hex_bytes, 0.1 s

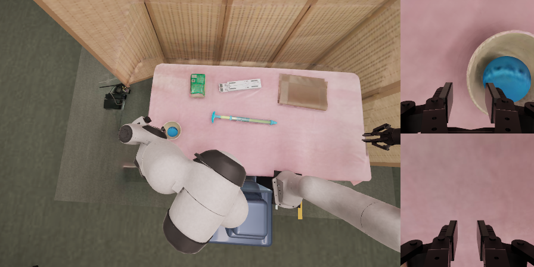R 875 831 93, -25 97 5, -23 0 -97, 20. L -235 921 120, 16 98 11, 84 -19 51, 32. Camera 1023, 0 99 14, 100 0 0

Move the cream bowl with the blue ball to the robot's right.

800800800800800800C2F7FE7E47FD7DD80A7FBA0A
